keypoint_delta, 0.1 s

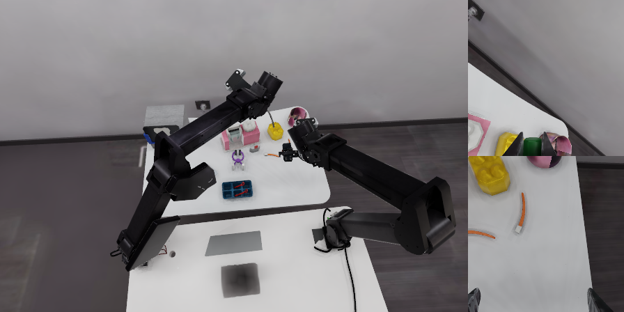R 224 762 414, 13 84 53, 99 -15 0, 76. L 58 667 576, 2 63 77, 67 -58 46, 11. Camera 931, -1 89 46, 100 2 0

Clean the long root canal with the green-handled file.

R516508474520463557523485499 L536511511549479500558464525
